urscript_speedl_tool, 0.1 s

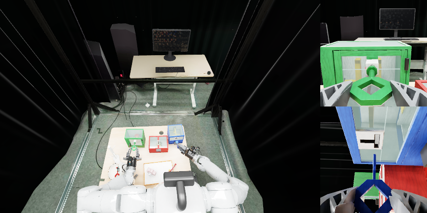R 150 1154 485, -79 0 62, 0 100 0, 40. L -237 1106 452, 2 2 100, 100 1 -2, 42. Camera 1274, -1 77 64, 100 1 0

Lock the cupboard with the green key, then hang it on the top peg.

speedl(in_tool([0.000, 0.000, 0.000, 0.00, 0.00, 0.00]), a=5) # right
rq_move(255) # right
speedl(in_tool([-0.002, -0.003, -0.052, 0.02, 0.03, -0.01]), a=5) # left
rq_move(255) # left
